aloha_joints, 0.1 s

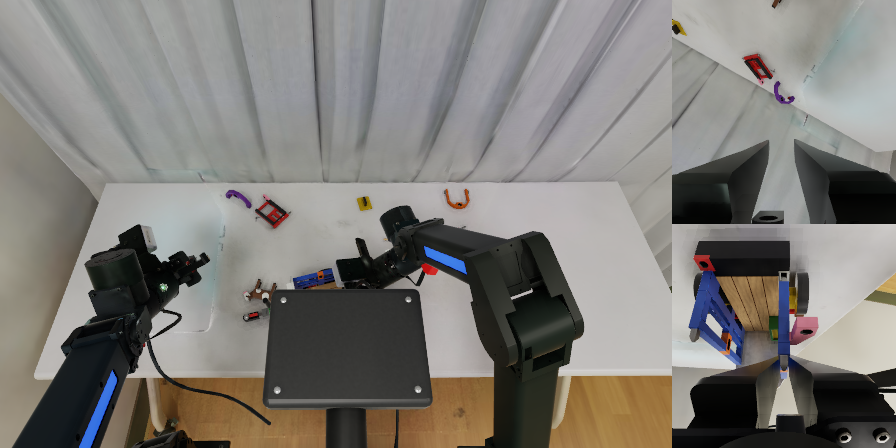R joints 19 121 70 -34 -49 -84, 308 0 111, -19 71 -68, -96 -27 -1, 8. L joints 15 68 32 -7 17 -19, 324 287 211, 75 -8 -65, -27 87 -42, 21. Camera 21 13 852, 52 1 -85, 2 -100 0
[0.261, 1.185, 0.552, -0.129, 0.298, -0.325, 0.24, 0.340, 2.120, 1.218, -0.586, -0.848, -1.461, 0.09]

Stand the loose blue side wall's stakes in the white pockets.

[0.261, 1.185, 0.552, -0.129, 0.298, -0.325, 0.24, 0.349, 2.126, 1.212, -0.562, -0.851, -1.449, 0.00]
